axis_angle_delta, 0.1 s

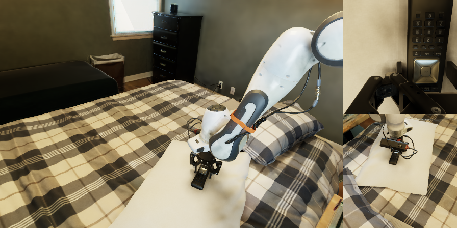R 517 45 48, 0 0 -100, -90 -44 0, 65. Camera 163 559 715, 65 -56 -51, -62 -78 5

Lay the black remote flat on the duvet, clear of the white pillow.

position: -0.1 0.0 0.0; rotation: -0.06 0.38 -0.92 0.1; gripper: 2.4
